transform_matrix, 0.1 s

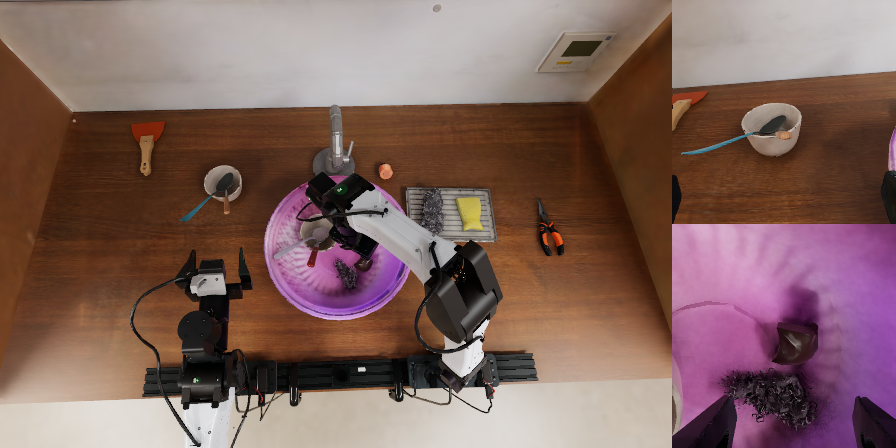R 279 -52 115, -2 -21 -98, -59 -79 18, 53. L 247 258 180, 99 6 -12, 5 -99 -9, 94. Camera 28 25 915, 36 -2 -93, -3 -100 1
right matrix: 0.807 -0.591 -0.020 0.279 -0.581 -0.786 -0.209 -0.052 0.108 0.180 -0.978 0.115; gripper: 0.053
left matrix: 0.127 0.050 0.991 0.247 -0.087 -0.994 0.061 0.258 0.988 -0.094 -0.122 0.180; gripper: 0.094

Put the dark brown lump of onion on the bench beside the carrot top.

right matrix: 0.729 -0.677 -0.106 0.271 -0.678 -0.690 -0.254 -0.062 0.099 0.257 -0.961 0.077; gripper: 0.054
